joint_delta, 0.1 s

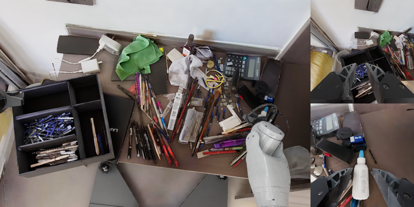R joints -87 -62 81 -83 59 38 -37, 467 -372 17, 53 -23 -82, -40 -92 0, 53. L joints 4 18 0 -118 -107 51 15, 368 422 294, 52 -9 -85, 0 -99 11, 23. Camera 104 -18 1148, 32 4 -95, 13 -99 0

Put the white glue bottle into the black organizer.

R501500496508496493506499 L500500500500500500500501
